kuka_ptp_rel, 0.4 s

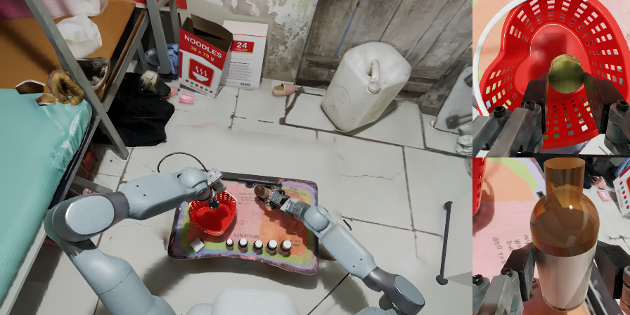R joints -22 40 -32 94 25 -8 -21, 571 -53 108, 53 70 -48, 84 -37 40, 48. L joints 108 58 -58 -107 -122 39 3, 463 135 191, 14 -19 -97, -71 -70 3, 29. Camera 57 42 1304, 49 2 -87, 8 -100 2

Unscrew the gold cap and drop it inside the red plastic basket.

R: GRIP(32.1)
L: PTP_REL {A1 2.87, A2 6.75, A3 5.87, A4 1.32, A5 3.24, A6 -6.13, A7 3.60}
L: GRIP(10.2)
